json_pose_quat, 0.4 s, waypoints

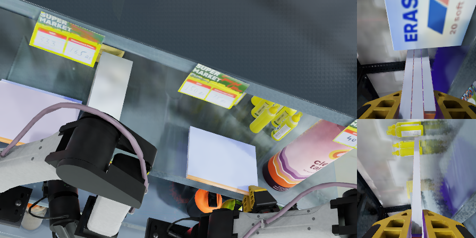R 144 -352 59, 92 38 -12, -13 -1 -99, 8. L 137 103 49, 94 29 -15, -15 -4 -99, 25. Camera -301 102 857, 57 -25 -78, 10 -92 37
{"right": {"position": [0.144, -0.352, 0.059], "rotation": [0.558, -0.613, 0.431, -0.356], "gripper": 0.008}, "left": {"position": [0.137, 0.103, 0.049], "rotation": [0.526, -0.608, 0.453, -0.385], "gripper": 0.025}}

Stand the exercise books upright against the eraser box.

{"right": {"position": [0.145, -0.345, 0.063], "rotation": [0.563, -0.612, 0.434, -0.347], "gripper": 0.000}, "left": {"position": [0.139, 0.111, 0.069], "rotation": [0.540, -0.600, 0.457, -0.374], "gripper": 0.000}}
